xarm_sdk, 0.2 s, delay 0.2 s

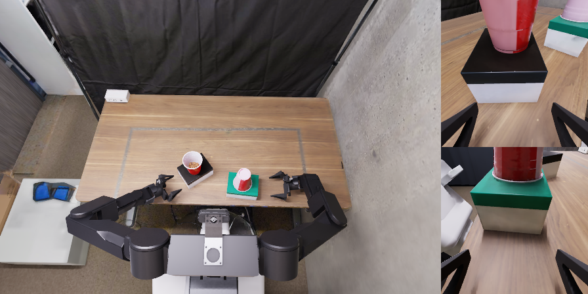R 379 -286 48, 0 94 -33, 100 0 0, 97. L 383 223 65, 52 -78 -34, -83 -56 1, 87. Camera -81 -23 1340, 47 1 -88, 2 -100 0
right.set_servo_cartesian([378.7, -285.8, 47.9, 179.3, -70.9, 90.9])
right.set_gripper_position(827)
left.set_servo_cartesian([383.1, 223.0, 64.9, 178.9, -70.3, -55.0])
left.set_gripper_position(742)

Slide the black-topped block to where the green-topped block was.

right.set_servo_cartesian([378.6, -285.8, 47.8, 179.3, -70.9, 90.8])
right.set_gripper_position(830)
left.set_servo_cartesian([391.0, 232.6, 46.7, 178.6, -69.6, -53.8])
left.set_gripper_position(751)
